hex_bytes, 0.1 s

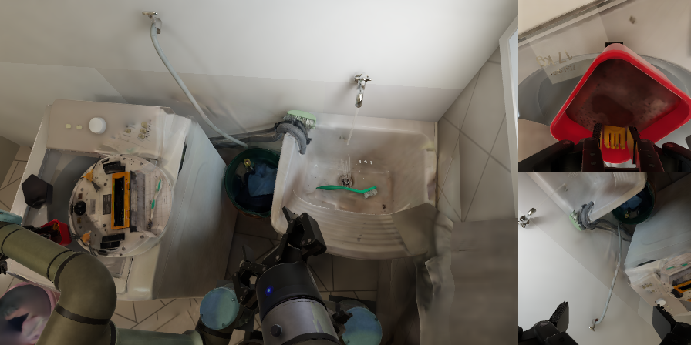R -59 497 91, -26 64 72, -76 32 -56, 88. L -880 972 194, 31 82 49, -85 1 52, 30. Camera 1413, -13 92 36, 99 14 0

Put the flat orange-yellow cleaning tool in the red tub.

8008008008008008000007FD7FB7FF8008008008D2
